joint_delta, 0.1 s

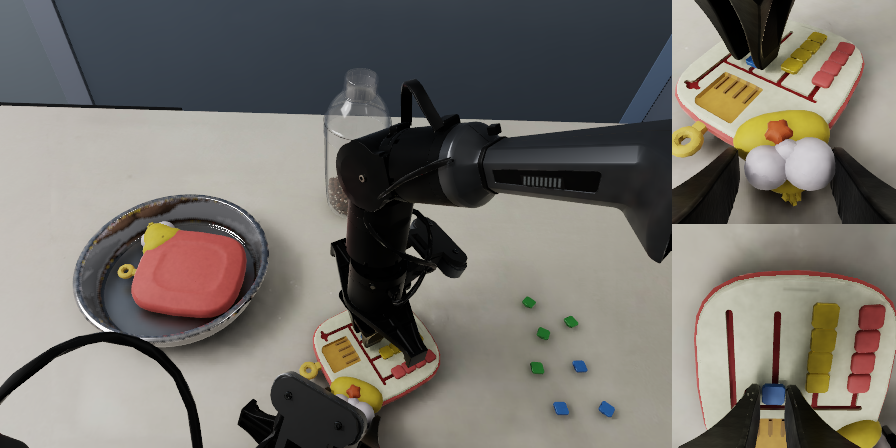R joints 46 120 -81 6 63 100, 272 -47 35, -5 -1 -100, -87 -48 5, 13. L joints -82 121 -35 -64 -52 7, 179 -22 24, 75 -41 -52, -48 -88 1, 54. Camera 0 7 509, 68 -2 -73, 3 -100 4

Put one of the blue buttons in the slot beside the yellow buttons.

R504495501512491497487 L505497498508508508460
